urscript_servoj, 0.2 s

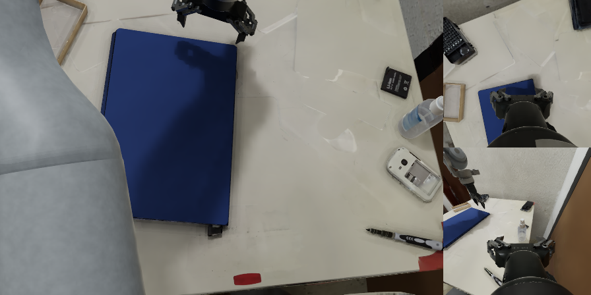R joints -121 72 70 135 21 -32 -38, 301 -329 158, 78 25 -58, 29 -96 -2, 102. L joints -36 -79 113 -72 -159 40 -25, 559 64 69, 9 -3 -100, -33 -94 0, 94. Camera 99 195 858, 30 -16 -94, -7 -99 15
servoj([-2.1075, 1.2566, 1.2276, 2.3553, 0.3607, -0.5594, -0.6622]) # right
rq_move(0) # right
servoj([-0.6236, -1.3838, 1.9724, -1.2502, -2.7787, 0.7060, -0.4336]) # left
rq_move(20) # left

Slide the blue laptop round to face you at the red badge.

servoj([-0.6367, -1.2862, 1.9249, -1.3768, -2.7430, 0.6792, -0.4963]) # left
rq_move(24) # left
